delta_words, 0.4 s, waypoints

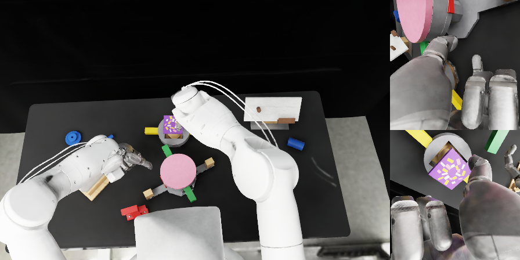R -57 1073 537, 10 99 -11, -2 -11 -99, 86, tips -69 -41 199, -68 -144 199, -30 -76 98, -10 -80 91, 9 -86 81. L -189 1165 383, 70 63 -32, -48 76 43, 36, tips -47 74 194, -46 118 194, -25 80 97, -5 82 92, 13 87 82. Camera 1240, -1 91 41, 100 2 0

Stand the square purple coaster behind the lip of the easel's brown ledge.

R right 0 tipaway 0 open 2t500499500i500501500m500500500 L right 13 up 13 near 39 tipnear 16 ccw 16 tipright 17 open 3t500501500i500499500
